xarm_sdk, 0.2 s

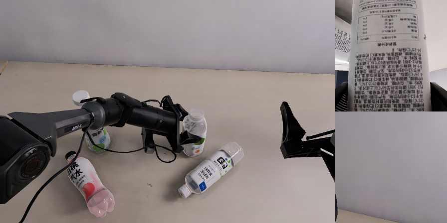R 284 -260 353, 98 18 8, 17 -97 15, 98. L 391 -68 104, 20 -80 -57, 97 24 0, 62. Camera -2 -27 677, 62 4 -79, 7 -100 0
right.set_servo_cartesian([284.2, -260.2, 353.3, 61.5, -80.5, 128.8])
right.set_gripper_position(842)
left.set_servo_cartesian([391.0, -68.0, 104.2, -179.9, 55.5, 103.9])
left.set_gripper_position(531)

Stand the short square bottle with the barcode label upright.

right.set_gripper_position(850)
left.set_servo_cartesian([398.1, -67.0, 104.3, -182.3, 54.8, 103.0])
left.set_gripper_position(186)
